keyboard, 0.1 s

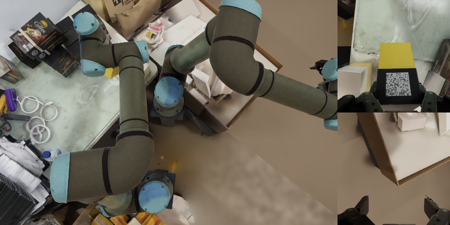R 626 987 323, -8 93 36, -41 -36 84, 88. L -252 1015 418, 4 100 3, -85 2 52, 60. Camera 1172, 0 99 17, 100 0 0

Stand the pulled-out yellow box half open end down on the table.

L> d6 r2 w10 i6 e1 l4
